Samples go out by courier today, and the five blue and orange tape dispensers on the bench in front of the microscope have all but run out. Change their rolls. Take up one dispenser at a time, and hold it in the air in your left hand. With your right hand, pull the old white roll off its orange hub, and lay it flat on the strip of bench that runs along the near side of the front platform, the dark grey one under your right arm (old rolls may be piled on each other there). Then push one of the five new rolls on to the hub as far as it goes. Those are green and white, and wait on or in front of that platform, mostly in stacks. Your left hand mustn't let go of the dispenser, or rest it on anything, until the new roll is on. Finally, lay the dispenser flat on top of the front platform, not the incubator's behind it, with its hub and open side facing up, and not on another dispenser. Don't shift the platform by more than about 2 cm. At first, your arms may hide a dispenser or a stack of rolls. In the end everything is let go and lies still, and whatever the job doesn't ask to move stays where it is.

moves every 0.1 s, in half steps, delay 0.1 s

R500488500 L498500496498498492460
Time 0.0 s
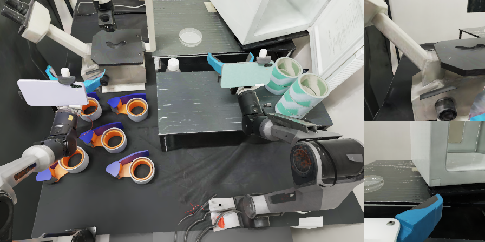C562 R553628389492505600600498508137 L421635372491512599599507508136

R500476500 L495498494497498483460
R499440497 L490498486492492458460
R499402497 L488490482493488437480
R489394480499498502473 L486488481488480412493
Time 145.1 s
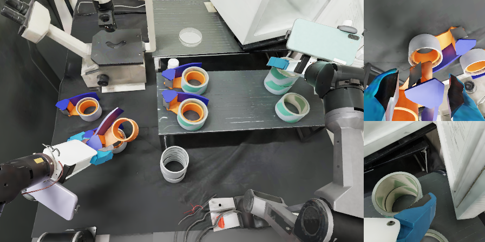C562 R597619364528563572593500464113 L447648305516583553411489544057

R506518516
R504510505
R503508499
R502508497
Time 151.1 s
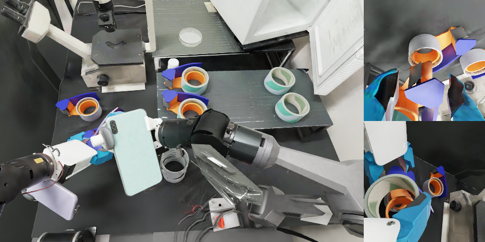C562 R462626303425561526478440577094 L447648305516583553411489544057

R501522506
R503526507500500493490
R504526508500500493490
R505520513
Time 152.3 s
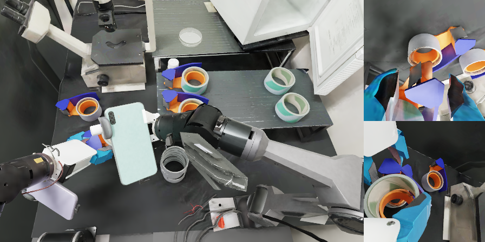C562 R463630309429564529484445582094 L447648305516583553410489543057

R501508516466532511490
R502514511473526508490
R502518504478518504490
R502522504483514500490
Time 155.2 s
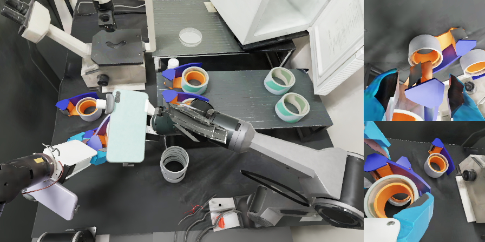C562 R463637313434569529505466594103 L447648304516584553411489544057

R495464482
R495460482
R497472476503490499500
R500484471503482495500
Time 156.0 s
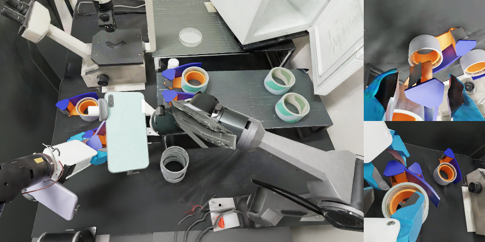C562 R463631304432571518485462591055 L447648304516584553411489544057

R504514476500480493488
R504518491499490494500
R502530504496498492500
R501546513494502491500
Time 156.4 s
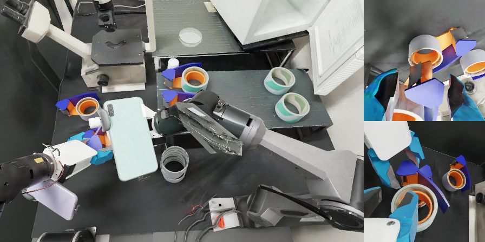C562 R465632301433573513477462590044 L447648304516584553411489544057

R503558514492504487500
R504562515490504486500
R505556513491504489500
R505546511492502490500
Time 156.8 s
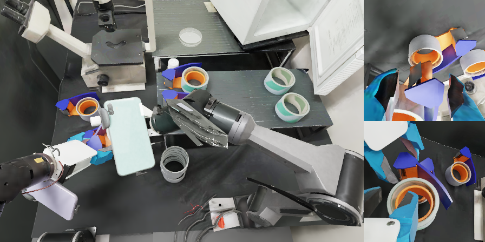C562 R465639304437577512477467592044 L447648304516584553411489544057

R503532502495502494500
R501522498496500495500
R501516496
R499516497
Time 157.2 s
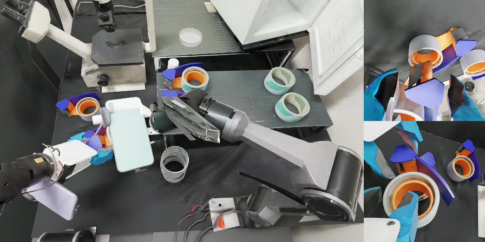C562 R465642305438578511477468592044 L447648304516584553411489544057

R499516497
R501514496
R501512496497500498460
R499508497498500499460
R499506497498500499472
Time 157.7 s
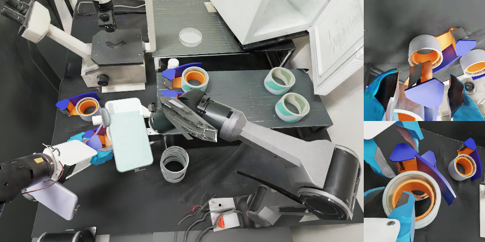C562 R465643305439579511477470592018 L447648304516584552411489544057

R501504496500500500483
R501502498500500500483
R501502498500500500483
hold
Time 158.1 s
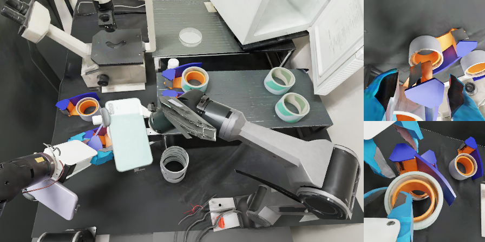C562 R465643305439579510477470593017 L447649304516584552411490544057

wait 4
L500498500500498500526
L500498500500498500526
L500498500500500500521
R494488505 L499504494
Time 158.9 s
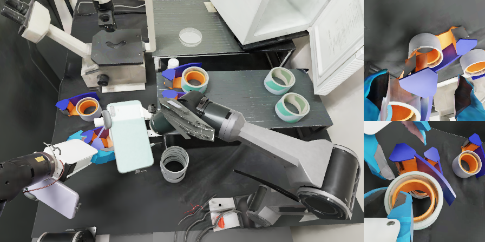C562 R467646303441580509476472593017 L448648306516583553410490542081

R490484510 L498508492
R490484510 L500506493
R490484508 L500506493
R493488507 L500506493
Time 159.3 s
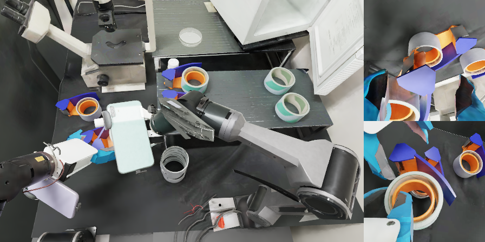C562 R467645304441580509476472593017 L448648305516583553410490543082

R494492505 L499506494
R498496503 L496496488
L495488482
L493466471504498501500
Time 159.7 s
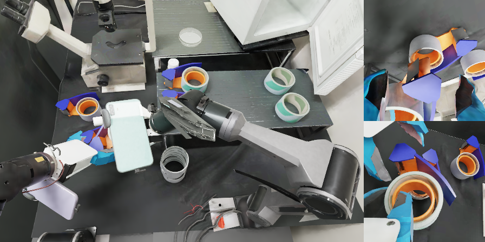C562 R466644304440579510477471593017 L447648304516584551411490544082

L491444464510496500500
R503494509507500497490 L488438465520496502500
R506486519512500494490 L483442469527494504500
R522466539527500489490 L473476493514506515500
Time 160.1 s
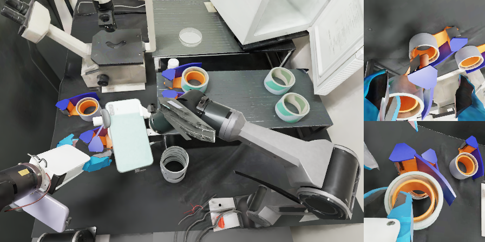C562 R466643306440579513476467591017 L445638299514579560410484541082

R537450552536502483490 L461510514496514527500
R568422556539516486490 L455544537478528531500
R591396558537528492490 L451560554468534532500
R617388549516550509490 L450572562465542529500
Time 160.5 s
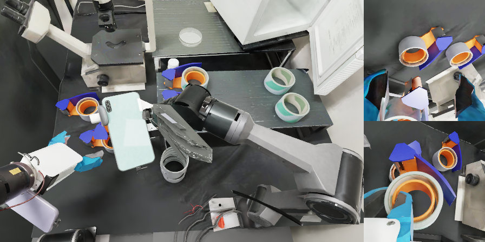C562 R473631314446578532478451584017 L438642303508584553419475553082

R634390541500564522490 L452578566466544525500
R648414536483580535490 L454572563472540520500
R658436536474588541490 L458564558477538516500
R660462535468594546490 L469542544488528511500
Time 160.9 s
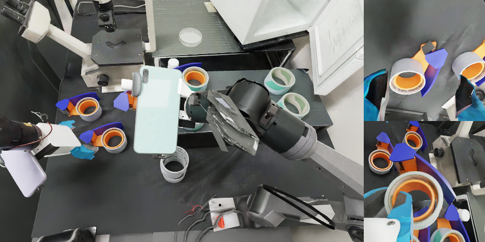C562 R494613321449570551522454586017 L431656312508594532437480575082

R661480533465598547490 L477530533493520507500
R660492532468600551490 L488516518498510503500
R657500533469600552490 L493506510
R654516533475598546490 L495502507
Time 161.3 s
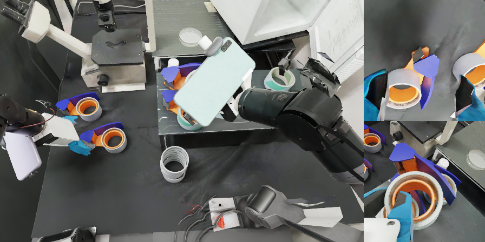C562 R520608327462566565576481563017 L429659315509596528445481581082

R647528530479592541490 L498500506
R617558524482570526490 L498500506
R594580526485552511490 L498500506
R552600519490528500490 L498500506
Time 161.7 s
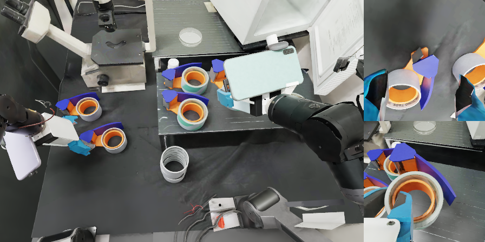C562 R541615331482568571597501524017 L429659316509596528445481581082

R524606514494514498490
R512590511
R504570508
R502546508
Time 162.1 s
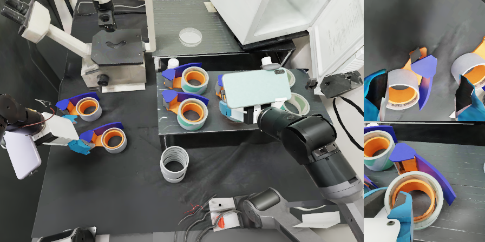C562 R544631332487571569598500519017 L428659316508595529445480581082

R503530507
R501516506
R502508504
R503506502
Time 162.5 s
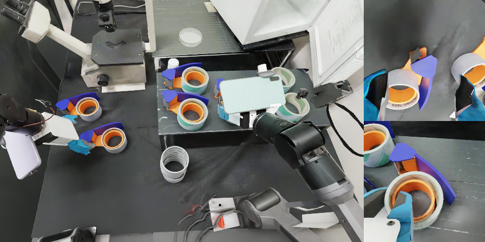C562 R544634333486570570598501518017 L428659316508595529445480581082

R504506501
R504506501
R504506501
R503506499500500500527
R503506499500500500527
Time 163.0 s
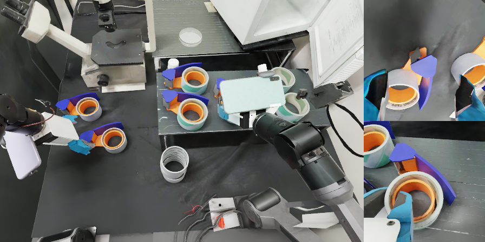C562 R544634333486569571598501519022 L428659316508595529445480581082

R501506498498500499520
R503512495
R505514493
R505512493
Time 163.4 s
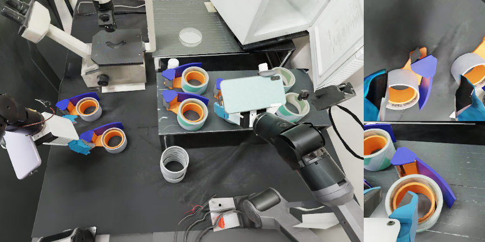C562 R544633334486568572598501519042 L428659316508595529445480581082

R503512495
R503510495
R501506496
R499504497
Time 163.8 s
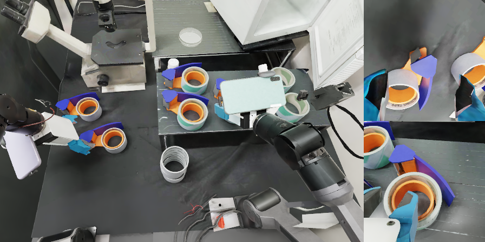C562 R545634333486569571598500519042 L428659316508595529445480581082

hold
hold
hold
L501508498496502499500
L501514498491502499500
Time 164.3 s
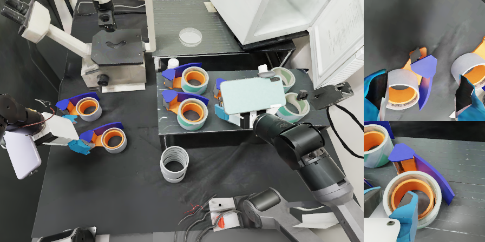C562 R545634333487569571598500518042 L428659316508595528445481581082

L503540499488502496500
L505562496483504496500
L505570496488504496500
L506568499492502497500
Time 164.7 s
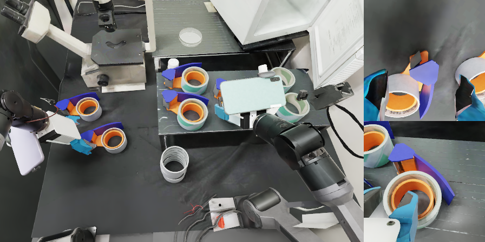C562 R545634333487569571598500518042 L428667317510597522446487583082

L506552499
L506538499
R500492500 L504522498
R500484500 L503514495
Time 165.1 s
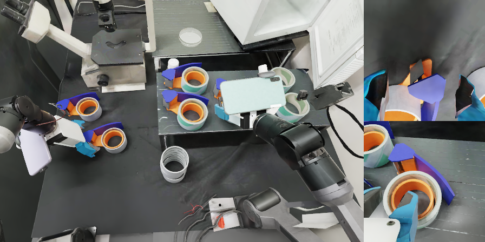C562 R545634333486569571598500518042 L428674318510597521446488583082

R500462500 L505508493
R499440502 L506506492
R497420501 L506506492
R496414499501496498500 L506506492
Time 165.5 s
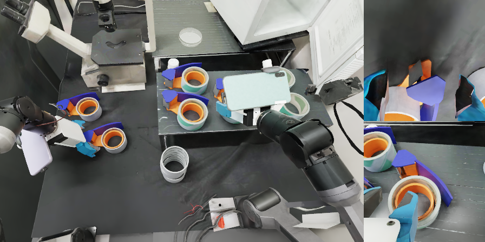C562 R545626333486569571598501518042 L428674318511597521446488583082

R477424501499484494540 L505506493498502499460
R459434503498474492540 L503504495498502499460
R425450507499456484540 L501502498500500500460
R401460510501444481533 L501502496497500501468
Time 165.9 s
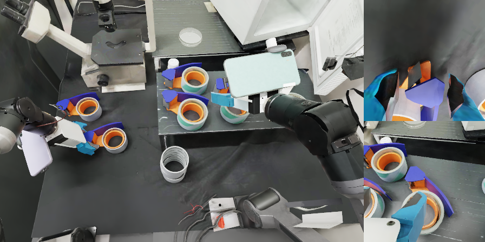C562 R539614333480570569595498530090 L429674318511597521446488583056

R380470512503432478520 L501488496497500501468
R371476511505428479506 L501474496498500499468
R366484512509426480500 L500442500504498501490
R367484510512426482500 L500412507509496504490
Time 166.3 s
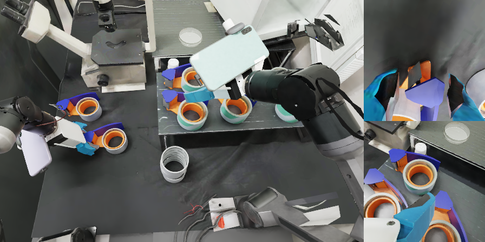C562 R518611336464573558576487564109 L429673317512597519446490584056

R366486512516428484500 L517378536525482505490
R364486514519428486500 L533356562538468504490
R367488513522432489500 L550350583544454496490
R370486513526434491500 L560350597545446487490
